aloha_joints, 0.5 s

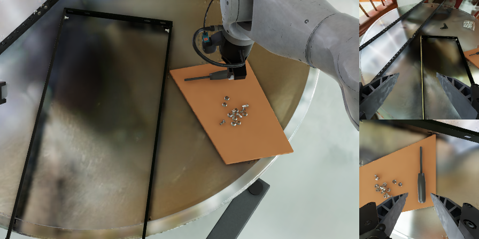R joints -12 -67 -25 -46 27 20 58, 521 -193 59, 1 3 -100, 100 -2 1, 47. L joints 69 -16 -60 -110 -91 52 20, 460 297 217, 54 -16 -82, -26 -97 1, 83. Camera 91 -14 874, 36 -5 -93, -14 -99 0
[1.197, -0.274, -1.046, -1.926, -1.587, 0.900, 0.350, 1.00, -0.203, -1.172, -0.441, -0.807, 0.471, 0.342, 1.012, 0.57]

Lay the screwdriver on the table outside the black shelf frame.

[1.197, -0.274, -1.046, -1.926, -1.587, 0.900, 0.350, 1.00, -0.224, -1.256, -0.461, -0.697, 0.453, 0.301, 1.048, 0.55]
